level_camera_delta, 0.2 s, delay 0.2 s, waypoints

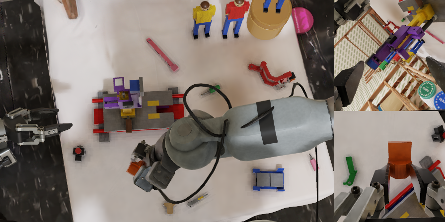R -66 1254 189, -38 92 6, -81 -36 47, 28. L -219 1113 262, 87 38 31, -49 69 54, 78. Camera 1359, 0 97 24, 100 0 0

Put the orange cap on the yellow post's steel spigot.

R516477499491526524472 L515517486484479477482
